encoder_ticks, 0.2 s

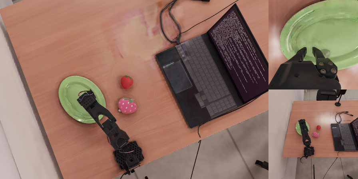R joints -14 24 -10 77 -3, 231 56 36, -2 0 -100, 99 14 -2, 11. Camera -96 15 1587, 19 -9 -98, -44 -90 0
1888,2317,1934,2929,2013,11

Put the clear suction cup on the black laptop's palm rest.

1907,2527,1616,3026,1997,11
